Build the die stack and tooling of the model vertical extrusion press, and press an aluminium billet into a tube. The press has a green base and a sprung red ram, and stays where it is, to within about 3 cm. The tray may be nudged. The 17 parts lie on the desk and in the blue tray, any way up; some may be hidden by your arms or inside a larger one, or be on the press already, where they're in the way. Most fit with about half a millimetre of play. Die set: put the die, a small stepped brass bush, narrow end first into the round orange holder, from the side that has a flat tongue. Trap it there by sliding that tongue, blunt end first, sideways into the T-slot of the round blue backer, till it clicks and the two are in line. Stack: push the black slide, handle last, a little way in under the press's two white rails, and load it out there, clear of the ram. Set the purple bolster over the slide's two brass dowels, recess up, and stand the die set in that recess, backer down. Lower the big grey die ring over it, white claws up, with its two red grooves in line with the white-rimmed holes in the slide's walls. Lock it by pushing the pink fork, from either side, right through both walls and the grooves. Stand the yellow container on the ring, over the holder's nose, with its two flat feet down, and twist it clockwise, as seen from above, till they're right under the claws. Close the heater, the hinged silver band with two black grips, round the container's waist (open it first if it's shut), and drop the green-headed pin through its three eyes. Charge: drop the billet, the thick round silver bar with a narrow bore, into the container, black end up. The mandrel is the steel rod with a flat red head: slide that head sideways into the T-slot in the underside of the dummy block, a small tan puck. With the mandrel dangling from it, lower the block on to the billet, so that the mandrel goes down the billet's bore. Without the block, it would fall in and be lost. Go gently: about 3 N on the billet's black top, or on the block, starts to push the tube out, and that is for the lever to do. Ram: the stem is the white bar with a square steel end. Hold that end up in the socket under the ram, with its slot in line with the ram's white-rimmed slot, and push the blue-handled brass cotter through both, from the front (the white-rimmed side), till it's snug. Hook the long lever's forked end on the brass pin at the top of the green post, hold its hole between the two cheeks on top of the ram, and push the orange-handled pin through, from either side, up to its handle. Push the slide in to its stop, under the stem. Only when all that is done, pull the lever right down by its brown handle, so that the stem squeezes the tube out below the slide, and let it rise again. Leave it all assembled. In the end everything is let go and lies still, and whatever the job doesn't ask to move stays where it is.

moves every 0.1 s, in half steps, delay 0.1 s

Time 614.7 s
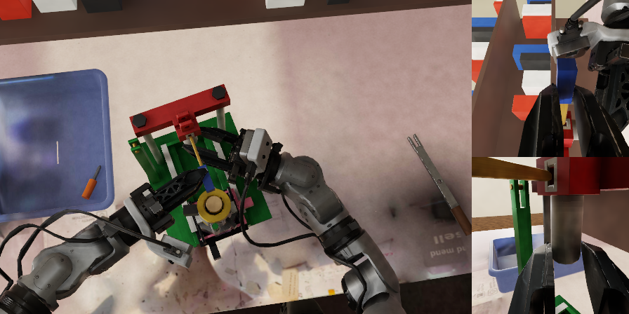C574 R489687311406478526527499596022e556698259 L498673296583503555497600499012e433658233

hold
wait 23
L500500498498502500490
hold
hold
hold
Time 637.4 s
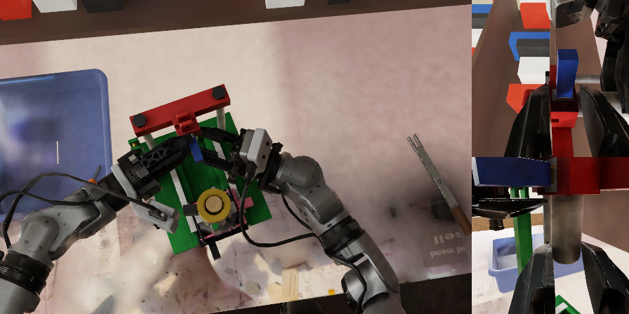C574 R489687312406478527527499596022e556698259 L494674308584503555497600498023e435661241

L511502489498506500500
L511502489498506500500
L509500489498506500500
L511502489498508500500
L511502489498508500500
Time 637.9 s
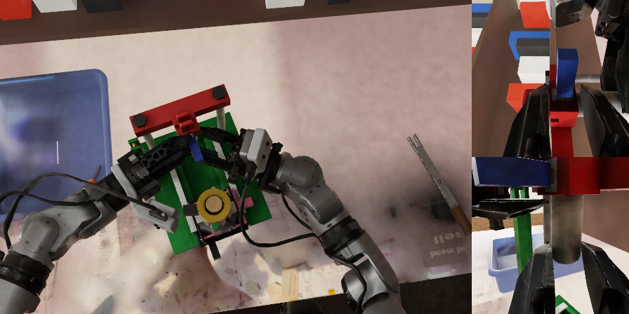C574 R489687312406478527527499596022e556698259 L494674308583503555497600498023e435661241

L511502489498508500500
L511502489498508500500
L511502489498506500500
L511500491498506500500
L511500491498506500500
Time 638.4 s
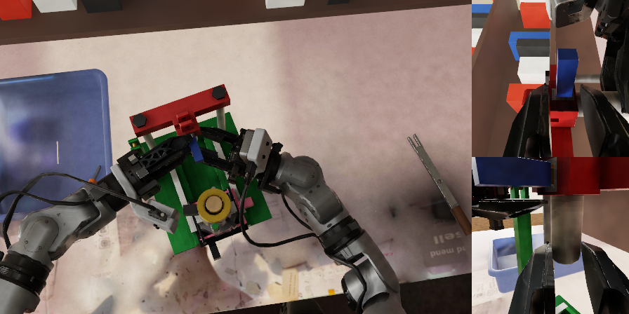C574 R489687312406478527527499596022e556698259 L494674308584503555497600498023e435661241

L511500491498506500500
L511500491498506500500
L511500491498506500500
L511500491498506500500
L511500491498506500500
L509500491498506498500
L509500491498506498500
